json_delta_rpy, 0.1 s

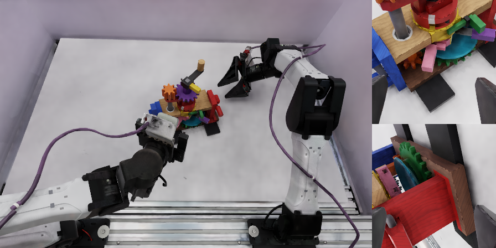R 473 -163 70, 8 84 -53, -9 -53 -84, 68. L 245 28 187, 92 -33 -19, -34 -94 -1, 70. Camera -2 3 704, 46 -3 -89, 0 -100 3

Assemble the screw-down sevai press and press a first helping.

{"right": {"position": {"x": -3.1, "y": -6.0, "z": 8.2}, "grip": 0.80}, "left": {"position": {"x": -1.1, "y": 3.6, "z": 3.7}, "rotation": {"roll": -0.3, "pitch": -0.1, "yaw": 0.1}}}
